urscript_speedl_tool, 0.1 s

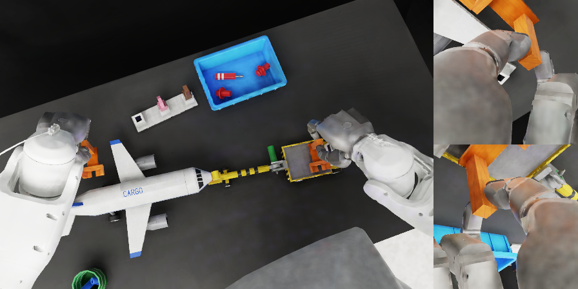R 226 907 192, -12 99 0, 20 2 -98, 10, tips -38 -89 191, -35 -106 191, -19 -80 96, 0 -82 92, 20 -87 81. L -283 867 178, -11 98 -15, -27 12 95, 8, tips -38 92 190, -38 109 193, -17 78 100, 1 80 93, 21 83 84. Camera 998, 0 98 20, 100 0 0

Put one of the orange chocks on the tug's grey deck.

speedl(in_tool([0.006, -0.003, 0.025, 0.00, 0.00, 0.00]), a=5) # right
rq_move(255) # right
set_thumb([0.000, 0.000, 0.000]) # right
set_index([0.000, 0.000, 0.000]) # right
set_middle([0.000, 0.000, 0.000]) # right
set_ring([0.000, 0.000, 0.000]) # right
set_little([0.000, 0.000, 0.000]) # right
speedl(in_tool([0.000, 0.000, 0.000, 0.00, 0.00, 0.00]), a=5) # left
rq_move(255) # left
set_thumb([0.000, 0.000, 0.000]) # left
set_index([0.000, 0.000, 0.000]) # left
set_middle([0.000, 0.000, 0.000]) # left
set_ring([0.000, 0.000, 0.000]) # left
set_little([0.000, 0.000, 0.000]) # left
